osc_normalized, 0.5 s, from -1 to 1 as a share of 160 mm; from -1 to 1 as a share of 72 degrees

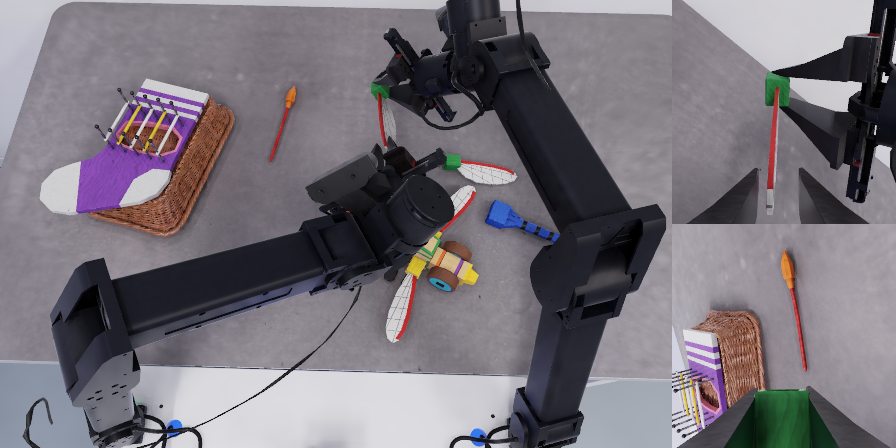R 488 -74 200, 36 65 -67, -28 -61 -74, 24. L 360 -73 230, 95 -4 -32, 17 -78 61, 18. Camera -12 -14 824, 39 1 -92, 3 -100 0

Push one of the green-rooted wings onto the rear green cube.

[-0.002, 0.002, -0.001, 0.000, 0.000, 0.000, 0.80, 0.002, 0.001, -0.003, 0.000, 0.000, 0.000, 0.62]
